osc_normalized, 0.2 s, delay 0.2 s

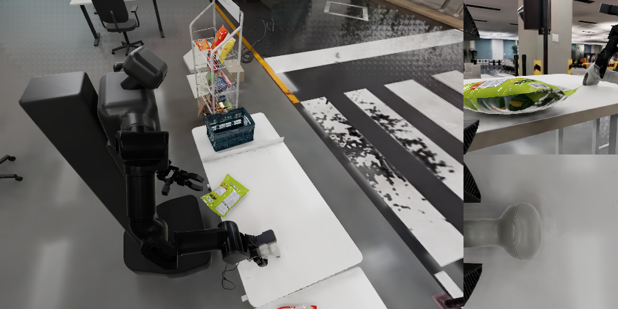R 348 -482 43, 46 -5 -88, -10 -99 0, 64. L 182 -40 77, 80 -59 -13, -11 6 -99, 80. Camera 103 -732 1139, 22 61 -76, 94 -34 0

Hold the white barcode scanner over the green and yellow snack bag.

[0.005, 0.001, 0.004, -0.005, -0.001, 0.001, 0.51, 0.031, 0.116, 0.118, -0.018, 0.066, 0.001, -0.69]
